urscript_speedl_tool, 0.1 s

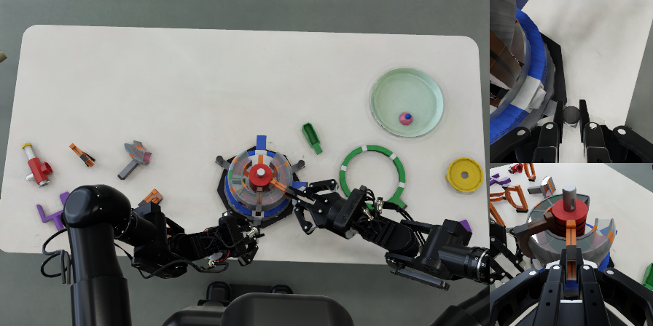R 106 1190 187, -74 50 45, 53 1 85, 13. L 29 1312 112, 62 75 23, 35 0 -94, 19. Camera 1358, 0 98 21, 100 0 0

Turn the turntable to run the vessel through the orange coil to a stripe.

speedl(in_tool([0.000, 0.000, 0.000, 0.00, 0.00, 0.00]), a=5) # right
rq_move(255) # right
speedl(in_tool([0.005, 0.003, 0.005, 0.00, 0.00, 0.00]), a=5) # left
rq_move(205) # left
